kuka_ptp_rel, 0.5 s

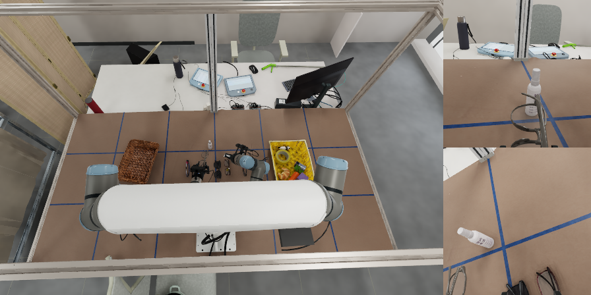R joints 26 -66 110 -69 83 92, 463 -116 173, 49 26 -83, -21 -89 -40, 51. L joints -9 -119 -87 -136 -35 -64, 452 87 99, 88 -18 -44, -17 -98 5, 49. Camera -163 -16 1585, 45 -3 -89, -4 -100 1

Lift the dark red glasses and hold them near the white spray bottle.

R: PTP_REL {A1 -12.57, A2 -0.76, A3 -1.97, A4 -5.75, A5 -19.32, A6 -7.55}
L: PTP_REL {A1 1.20, A2 -2.56, A3 7.29, A4 8.22, A5 1.27, A6 -13.54}
L: GRIP(8.9)
